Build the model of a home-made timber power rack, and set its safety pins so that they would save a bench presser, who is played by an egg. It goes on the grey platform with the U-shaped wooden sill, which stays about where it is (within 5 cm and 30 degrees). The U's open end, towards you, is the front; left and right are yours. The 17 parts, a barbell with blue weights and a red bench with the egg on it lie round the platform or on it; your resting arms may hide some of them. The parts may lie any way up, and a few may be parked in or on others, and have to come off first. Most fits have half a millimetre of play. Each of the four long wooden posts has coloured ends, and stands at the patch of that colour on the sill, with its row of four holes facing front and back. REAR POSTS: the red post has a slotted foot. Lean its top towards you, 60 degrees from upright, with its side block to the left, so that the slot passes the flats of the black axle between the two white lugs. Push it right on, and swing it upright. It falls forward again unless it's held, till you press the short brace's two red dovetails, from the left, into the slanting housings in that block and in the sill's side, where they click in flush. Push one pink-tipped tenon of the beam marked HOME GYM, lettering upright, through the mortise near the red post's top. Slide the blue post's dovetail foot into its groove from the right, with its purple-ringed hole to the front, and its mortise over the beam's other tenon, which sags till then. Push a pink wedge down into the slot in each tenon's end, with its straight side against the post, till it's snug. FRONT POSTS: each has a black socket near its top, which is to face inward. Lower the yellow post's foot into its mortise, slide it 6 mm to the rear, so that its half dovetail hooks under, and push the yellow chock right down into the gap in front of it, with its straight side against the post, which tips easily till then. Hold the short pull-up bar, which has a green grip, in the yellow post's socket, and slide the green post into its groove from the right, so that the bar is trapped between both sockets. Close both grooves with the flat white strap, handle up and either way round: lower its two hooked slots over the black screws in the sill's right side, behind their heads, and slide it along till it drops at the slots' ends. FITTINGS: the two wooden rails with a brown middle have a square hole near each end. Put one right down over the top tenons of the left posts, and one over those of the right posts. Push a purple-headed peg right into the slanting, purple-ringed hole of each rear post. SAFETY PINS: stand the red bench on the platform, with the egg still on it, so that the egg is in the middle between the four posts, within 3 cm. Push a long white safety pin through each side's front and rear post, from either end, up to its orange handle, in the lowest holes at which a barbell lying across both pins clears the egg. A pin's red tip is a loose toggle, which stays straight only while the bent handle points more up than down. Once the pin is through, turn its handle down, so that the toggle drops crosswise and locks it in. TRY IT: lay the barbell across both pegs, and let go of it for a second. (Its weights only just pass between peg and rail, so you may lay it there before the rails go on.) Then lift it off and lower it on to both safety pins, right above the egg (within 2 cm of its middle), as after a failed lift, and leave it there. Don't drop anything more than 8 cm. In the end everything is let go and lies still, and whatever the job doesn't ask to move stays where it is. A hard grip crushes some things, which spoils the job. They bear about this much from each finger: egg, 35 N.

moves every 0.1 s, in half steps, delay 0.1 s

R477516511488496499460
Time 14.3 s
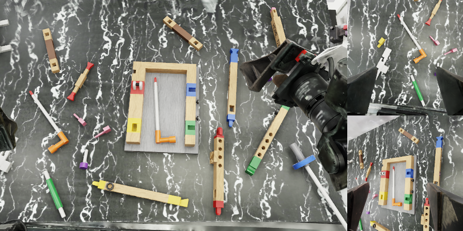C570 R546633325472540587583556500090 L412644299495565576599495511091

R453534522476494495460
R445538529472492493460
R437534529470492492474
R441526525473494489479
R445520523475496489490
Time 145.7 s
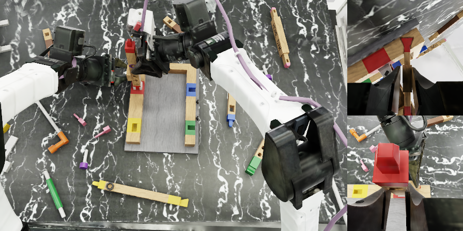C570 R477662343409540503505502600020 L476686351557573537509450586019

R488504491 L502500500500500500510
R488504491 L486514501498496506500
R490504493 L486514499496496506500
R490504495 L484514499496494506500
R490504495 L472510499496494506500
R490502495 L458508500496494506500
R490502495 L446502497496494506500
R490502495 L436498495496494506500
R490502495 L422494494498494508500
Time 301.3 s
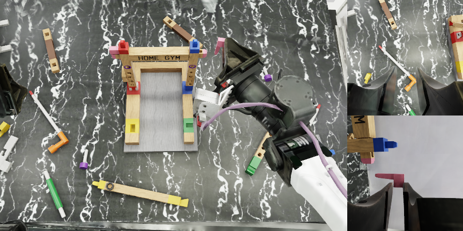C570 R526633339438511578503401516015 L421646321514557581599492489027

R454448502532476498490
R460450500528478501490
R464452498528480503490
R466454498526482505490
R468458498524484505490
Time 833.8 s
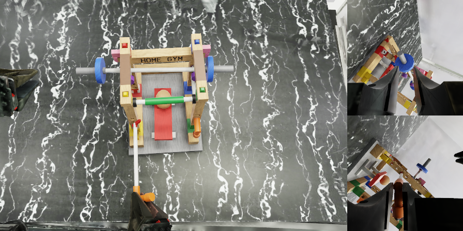C570 R481671267443547567435424498014 L431639324514557581517418555019

R496502498
hold
hold
hold
hold
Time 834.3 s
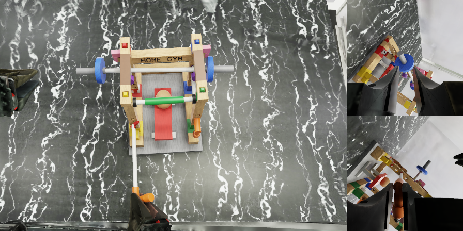C570 R480672266442548566435424498014 L431639324514557581517418555019

hold
R500498506
R499498512
R499498514
R497498514502502502490
R499500516
R499500516
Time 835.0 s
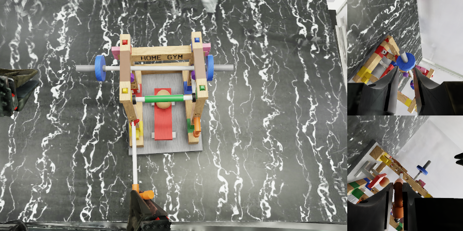C570 R480671268442548566435424498014 L431639324514557581517418555019

R501500516
R503500516
R503500516504504500490
R505500516506506500490
R505498516506506500490
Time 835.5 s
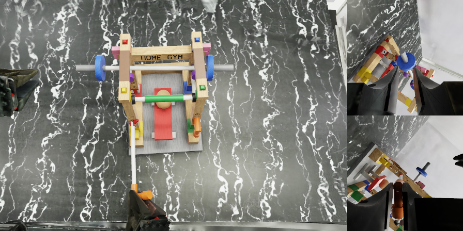C570 R479672268441548565436423498014 L431639324514557581517418555019

R505498516506506500490
R507500516506506498490
R507500516506506498490
R507500516506506498490
R507500516506506498490
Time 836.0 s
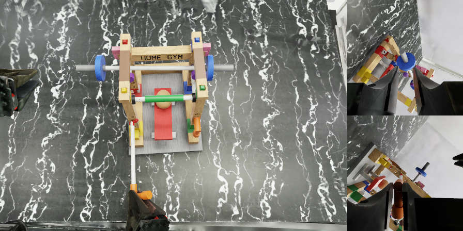C570 R479672268440547565436423498014 L431639324514557581517418555019

R507500516506506498490
R507500516504508498490
R507500516504508500490
R507500516504508500490
R504500506502504500490
R502500498500502500490
hold
R501498490
R501498484500500498490
R501498480
R501498476
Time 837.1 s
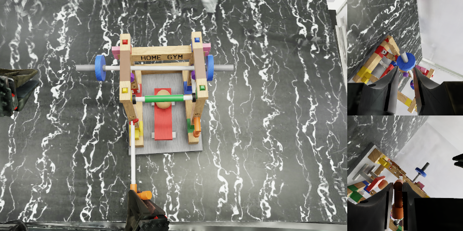C570 R479672268441547565436423497014 L431639324514557581517418555019

R503498472
R502498470
R501498472
R499498476
R497498482
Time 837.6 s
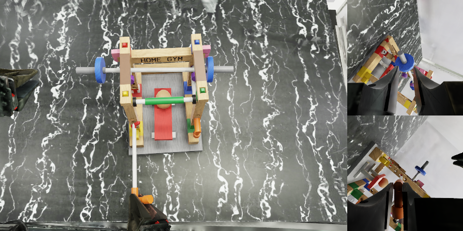C570 R480672266442547566435424497014 L431639324514557581517418555019

R495498482
R493496482
R493498482
R493496484
R494494490
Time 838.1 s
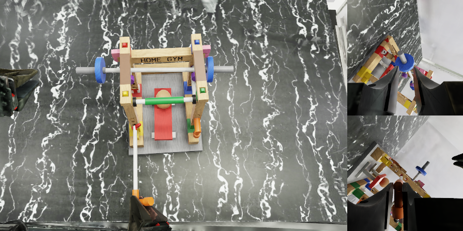C570 R480672264441548566435424497014 L431639324514557581517418555019

R498496496
hold
hold
hold
R494498496494498498490
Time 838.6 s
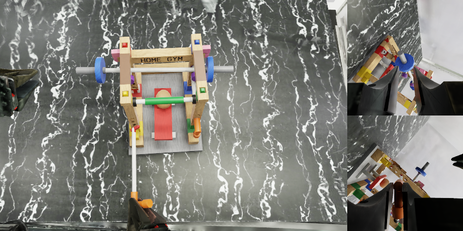C570 R480672264442548565435424498014 L431639324514557581517418555019

R490498495486494499490
R480490491476492497490
R471486487468488498490
R457474490456488500490
R448468497448490501490
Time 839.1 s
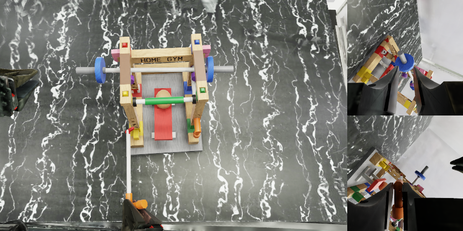C570 R475668263440554559435424504014 L431639324514557581517418555019

R454486494452492496490
R463510490460494492490
R479538483467494488490
R487556485473496483490
R487550489475498485490
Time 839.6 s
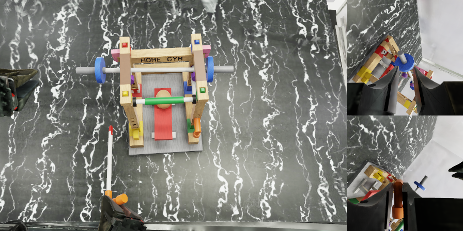C570 R468663263439564547436425519014 L431639324514557581517418555019

R484534493478500491490
R478526493480500495490
R482526495482500495490
R488526495486498495490
R494524496488498495490
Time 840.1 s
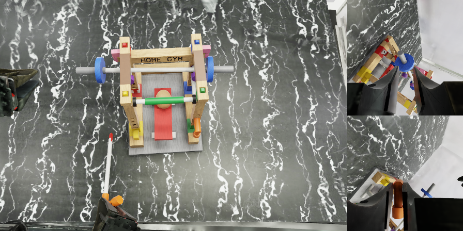C570 R465666262442569542435429526014 L431639324514557581517418555019

R496520496492496496490
R496518498492496496490
R494518498494496496490
R494516498494498496490
R496510498
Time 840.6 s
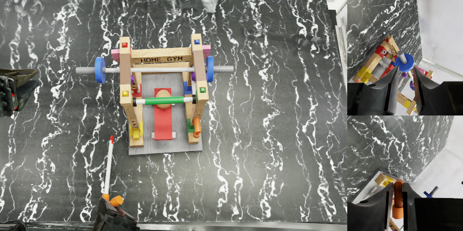C570 R465668262443572540433431528014 L431639324514557581517418555019

R498504496
hold
hold
hold
R500496502
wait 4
R504502500508498502490
R508506498514498501490
R516510497520498501490
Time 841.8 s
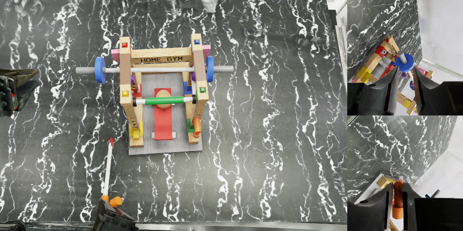C570 R464668262443572539433431529014 L431639324514557581517418555019

R524514501526498501490
R530514498530498500490
R530504500532498504490
R530494500534498506490
R530488500534498508490
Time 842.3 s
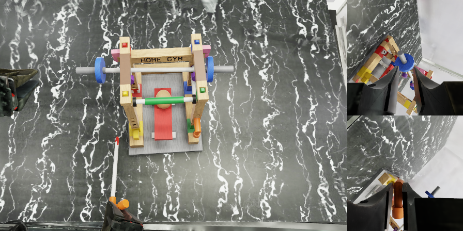C570 R469673261444568547431430520014 L431639324514557581517418555019

R534486500534500508490
R538488498534500508490
R540488502534502508490
R540488504534502506490
R536486506530504506490
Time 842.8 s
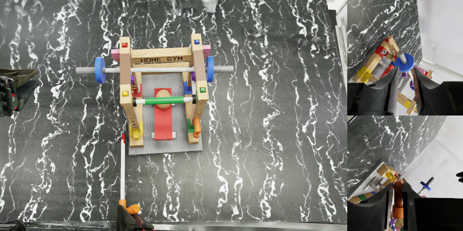C570 R474674260442559556432427507014 L431639324514557581517418555019

R532484506526504507490
R527484513522504507490
R523484517518504505490
R521486521516502503490
R521490523514502503490
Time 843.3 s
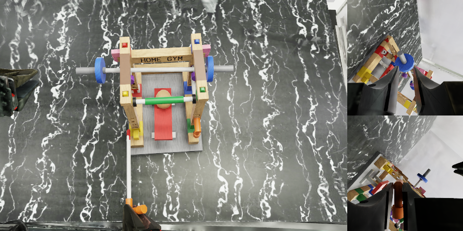C570 R477673261441553561434425501014 L431639324514557581517418555019

R521492521512502501490
R519494517510502501490
R516494509510502501490
R516494507508502502490
R516496507508502500490
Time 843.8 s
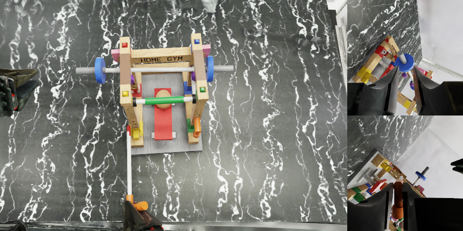C570 R477672262441551562435424500014 L431639324514557581517418555019

R518498507508502500490
R516498505508502500490
R510498503
R502496502
R498496500
